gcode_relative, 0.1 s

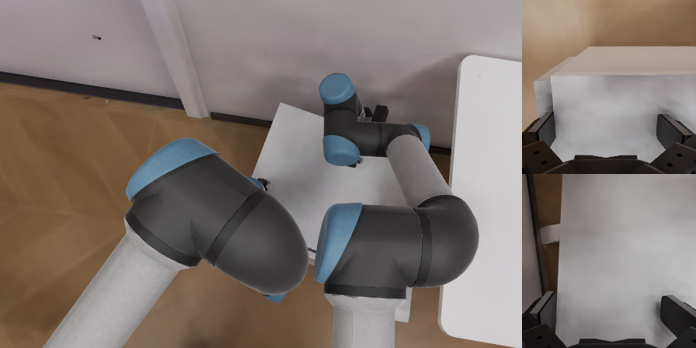R 730 -142 -275, -13 -42 -90, -98 21 5, 85. L 515 115 -276, 5 -4 -100, 98 -19 6, 85. Camera 320 69 989, 23 4 -97, 16 -99 0

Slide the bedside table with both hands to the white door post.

T1 G91 G1 X4.2 Y-1.8 Z1.8 A0.0 B-0.4 C0.0 S84.6
T2 G91 G1 X-4.1 Y-1.9 Z-0.6 A0.2 B0.4 C0.3 S85.0
